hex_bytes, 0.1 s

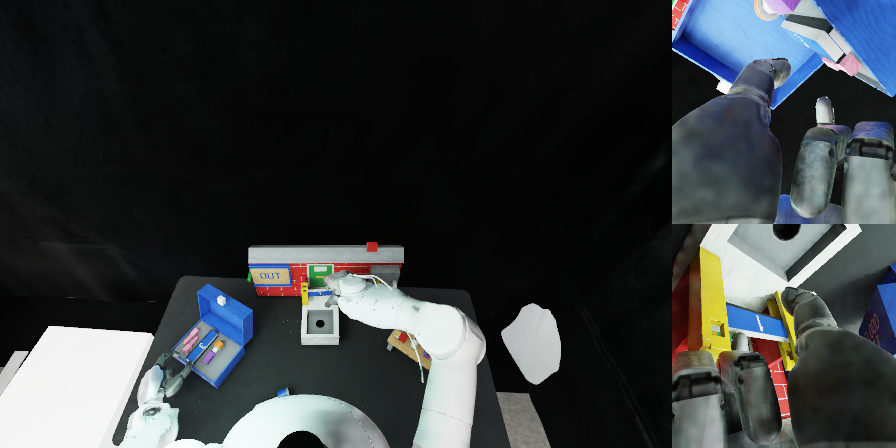R 6 1023 614, -16 99 6, -4 6 -100, 48, tips -57 -62 201, -54 -121 201, -26 -72 102, -8 -80 92, 10 -88 83. L -455 1089 414, 40 50 77, -88 -2 48, 38, tips -47 74 194, -46 122 194, -23 77 100, -6 82 91, 13 89 80. Camera 1183, 2 73 68, 100 -3 0

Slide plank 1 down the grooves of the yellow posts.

7FF7FD80D800800800784800800800800800800800800800800800800800800800800800800800800800A18800800800800800800800800800800800800800800800
